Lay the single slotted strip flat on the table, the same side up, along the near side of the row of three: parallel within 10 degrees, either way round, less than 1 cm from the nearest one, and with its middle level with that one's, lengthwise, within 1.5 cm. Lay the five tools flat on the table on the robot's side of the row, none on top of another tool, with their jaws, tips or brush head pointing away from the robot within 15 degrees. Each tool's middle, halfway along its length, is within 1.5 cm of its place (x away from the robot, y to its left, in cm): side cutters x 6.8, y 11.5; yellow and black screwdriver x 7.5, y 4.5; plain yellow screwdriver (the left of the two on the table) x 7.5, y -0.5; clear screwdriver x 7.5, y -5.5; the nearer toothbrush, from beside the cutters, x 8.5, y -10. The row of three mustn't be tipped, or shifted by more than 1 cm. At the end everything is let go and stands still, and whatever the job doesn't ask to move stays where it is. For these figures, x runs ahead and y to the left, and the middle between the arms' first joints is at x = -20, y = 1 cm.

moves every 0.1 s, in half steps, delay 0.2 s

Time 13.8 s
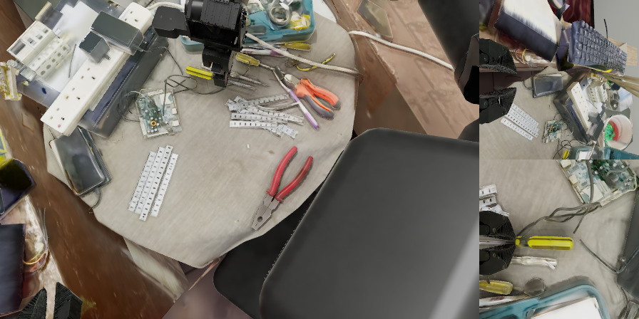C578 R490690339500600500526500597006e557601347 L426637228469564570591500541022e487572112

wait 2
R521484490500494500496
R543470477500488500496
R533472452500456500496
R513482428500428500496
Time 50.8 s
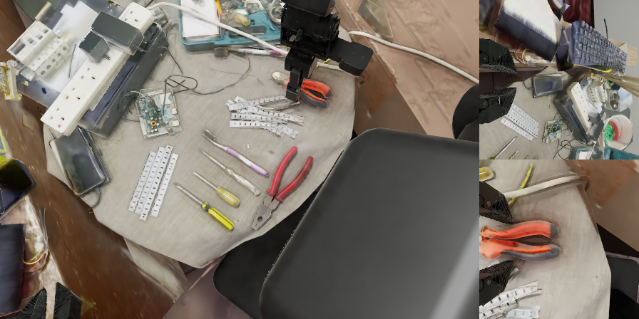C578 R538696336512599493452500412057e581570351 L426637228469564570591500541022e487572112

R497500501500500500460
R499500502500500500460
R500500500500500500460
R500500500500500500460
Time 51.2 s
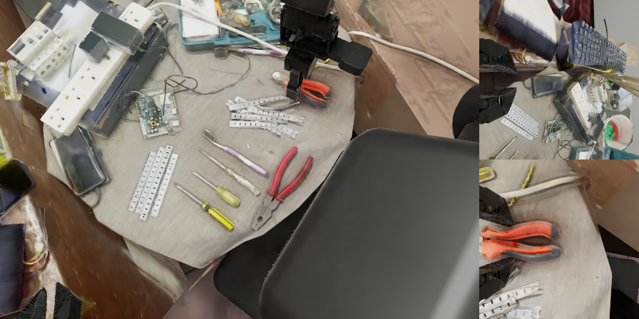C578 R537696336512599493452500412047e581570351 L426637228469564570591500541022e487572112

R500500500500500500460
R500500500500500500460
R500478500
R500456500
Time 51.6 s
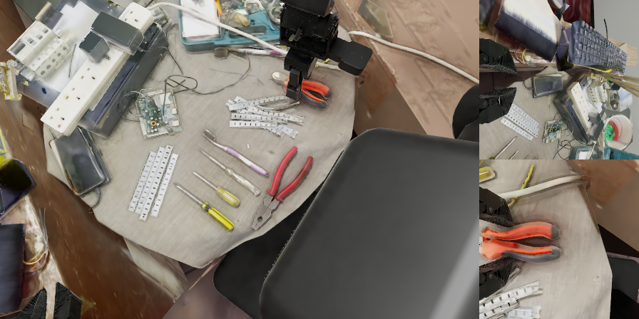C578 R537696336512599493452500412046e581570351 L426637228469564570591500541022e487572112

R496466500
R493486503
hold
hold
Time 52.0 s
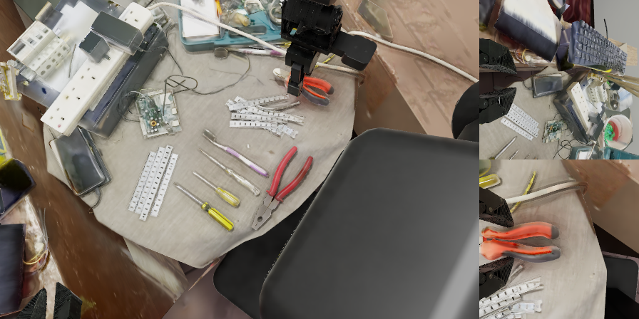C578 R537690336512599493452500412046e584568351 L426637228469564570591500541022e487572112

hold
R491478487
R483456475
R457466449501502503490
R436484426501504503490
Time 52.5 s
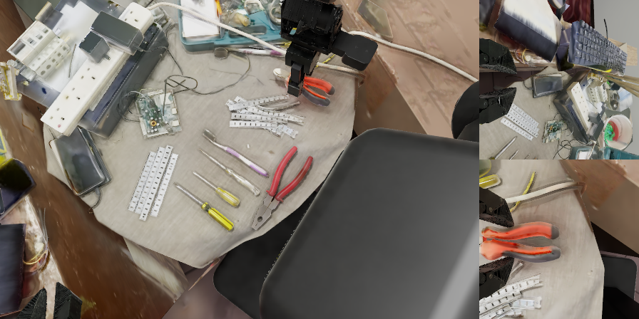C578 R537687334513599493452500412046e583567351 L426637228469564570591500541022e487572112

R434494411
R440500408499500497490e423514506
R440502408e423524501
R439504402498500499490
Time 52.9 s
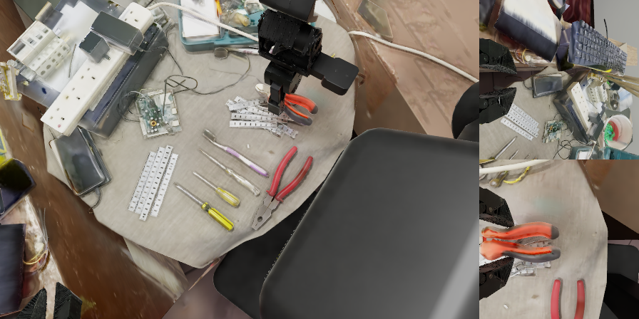C578 R524684320511599493448500414046e573565351 L426637228469564570591500541022e487572112

R439504402498500499490
R439502402498500499490
R438502404500500500490
R435502404500500500490e416540475
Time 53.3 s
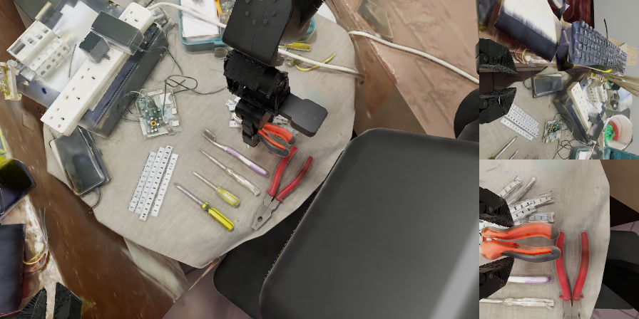C578 R511684302512599493446500416046e556569350 L426637228469564570591500541022e487572112

R436502403498500499490e419548470
R436504400496502500490
R434502402497502501490
R433502403
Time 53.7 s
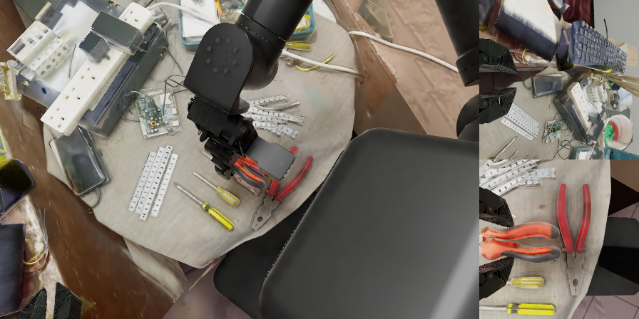C578 R497684284512599493444501417046e538575344 L426637228469564570591500541022e487572112

R433502403499502502490e427546444
R433500403e434554439
R436502400498504499490
R437502398
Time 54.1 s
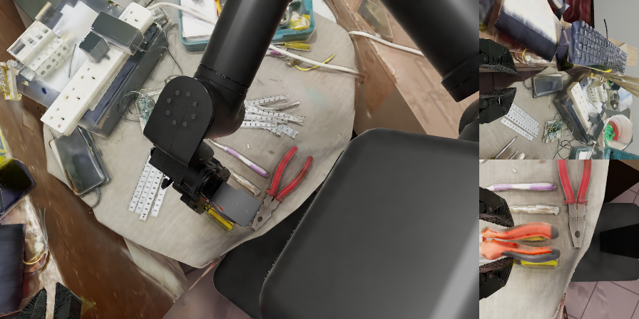C578 R483684266511599493442501419046e522582334 L426637228469564570591500541022e487572112

R446528414497502501490e455560429
R456552432e473576438
R484560459
R499550476
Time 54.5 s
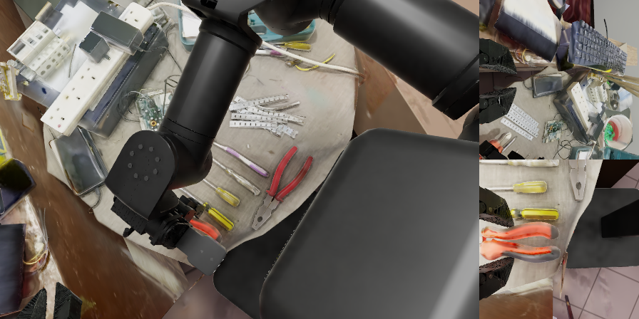C578 R470687250510599492440500420046e511591321 L426637228469564570591500541022e487572112

R503528492
R505510496e507522497
R500502496e506516499
R500502496
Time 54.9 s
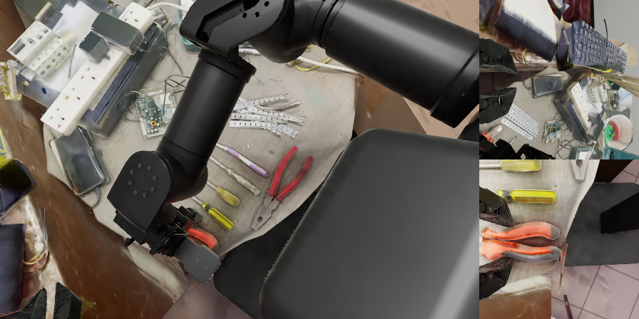C578 R469695246511599492440500420047e510598316 L426637228469564570591500541022e487572112

hold
hold
hold
hold
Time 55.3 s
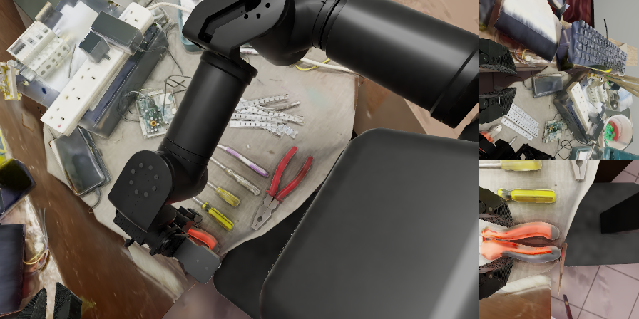C578 R469695246511599491440500420047e511600316 L426637228469564570591500541022e487572112

R501500498500500500514
R501500498500500500510
R501500498500500500508
hold
hold
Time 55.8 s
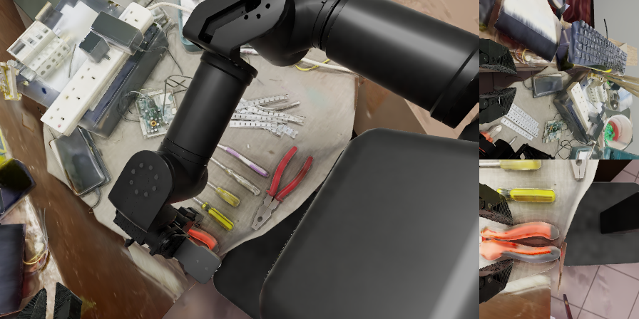C578 R469695246511599491439500420054e511600316 L426637228469564570591500541022e487572112

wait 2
R500476500
R499452502
R499418513
R504400524e522480540
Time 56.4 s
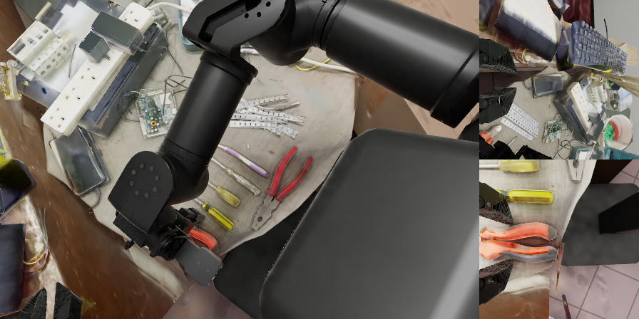C578 R470693245512599491440500420055e511599317 L426637228469564570591500541022e487572112

R519422557502500504500e546490562
R539456581501502506500
R552478601
R550482608504500505500
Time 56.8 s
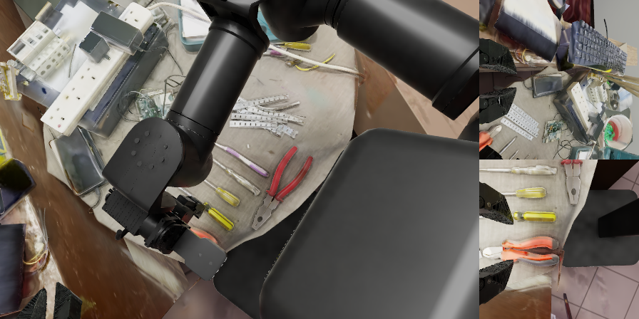C578 R473677252510599492440500420055e517594325 L426637228469564570591500541022e487572112

R549484609504500505500
R551484606505502503500e601492564
R550484608504502505500e607496556
R555486601501502503500
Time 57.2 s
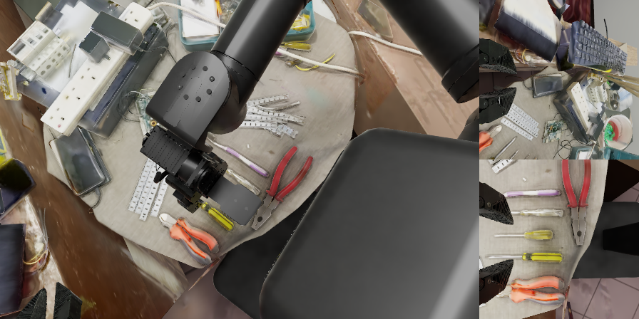C578 R484673273507600495441500419055e534590340 L426637228469564570591500541022e487572112

R552486604502502504500
R550482605504502505500
R553482607505502503500
R553484607504502505500e611488511
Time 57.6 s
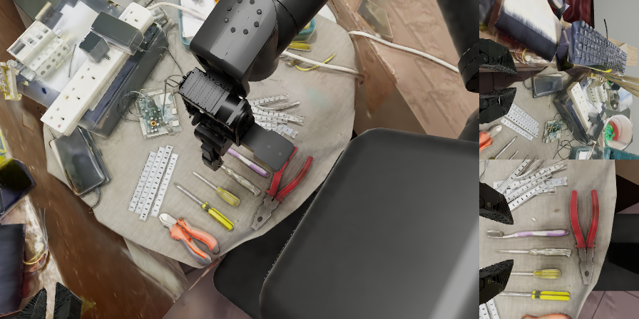C578 R495670293505600496442499419055e555587349 L426637228469564570591500541022e487572112

R551484606504504505500e608492502
R553486603503504502500
R542488583
R530490569502504504500
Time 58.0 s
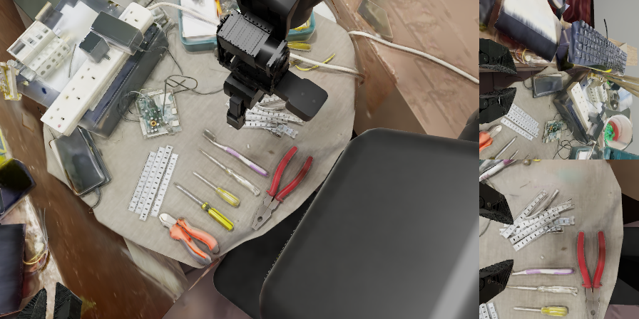C578 R505667313502600499443500418055e575584352 L426637228469564570591500541022e487572112

R513492539
R504496517
R498498503
hold
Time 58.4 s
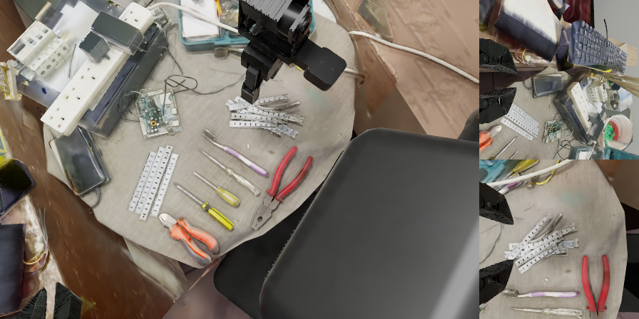C578 R511666323500600500442500419055e585581351 L426637228469564570591500541022e487572112

hold
R500498504
hold
hold
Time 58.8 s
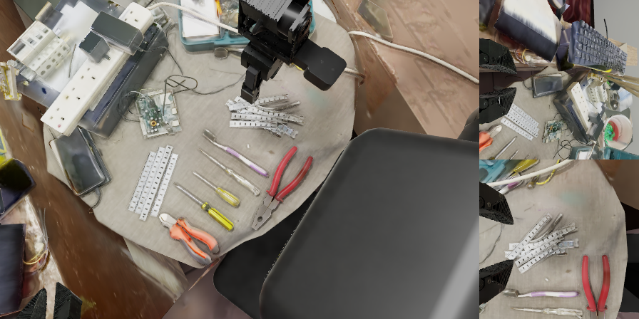C578 R511666323500600499442500419055e585581351 L426637228469564570591500541022e487572112

hold
hold
hold
hold
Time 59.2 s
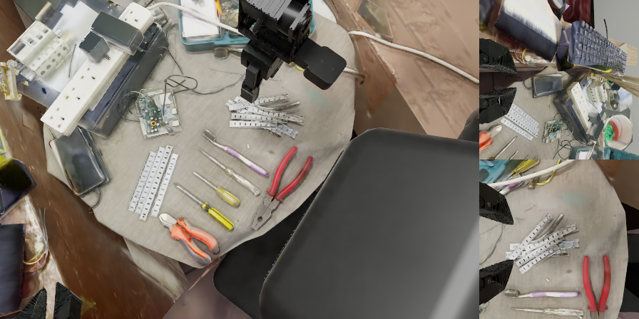C578 R511666324500600500441500419055e585581351 L426637228469564570591500541022e487572112

hold
hold
hold
hold
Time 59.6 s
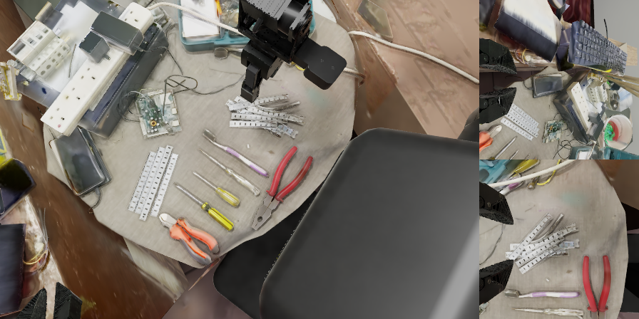C578 R511666324500600500441500419055e585581351 L426637228469564570591500541022e487572112

done
